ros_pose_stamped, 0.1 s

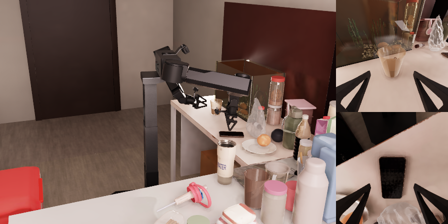R 491 -72 62, -9 1 -100, 24 97 -1, 98. L 439 329 84, 96 -23 -16, -23 -97 0, 99. Base. Camera -206 -2019 896, 15 93 -34, 99 -16 0
right_pose: {position: {x: 0.4907, y: -0.0724, z: 0.0624}, orientation: {x: -0.119, y: -0.992, z: -0.001, w: 0.045}}
right_gripper: {position: 0.0976}
left_pose: {position: {x: 0.4388, y: 0.3286, z: 0.0840}, orientation: {x: 0.756, y: -0.089, z: 0.644, w: 0.074}}
left_gripper: {position: 0.0993}
base: {forward: 0.0000, left: 0.0000, turn_left: 0.000}

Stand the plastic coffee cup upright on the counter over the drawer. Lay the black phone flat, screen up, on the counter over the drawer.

right_pose: {position: {x: 0.4934, y: -0.0721, z: 0.0610}, orientation: {x: -0.122, y: -0.992, z: -0.003, w: 0.042}}
right_gripper: {position: 0.0982}
left_pose: {position: {x: 0.4388, y: 0.3290, z: 0.0828}, orientation: {x: 0.758, y: -0.089, z: 0.641, w: 0.073}}
left_gripper: {position: 0.1000}
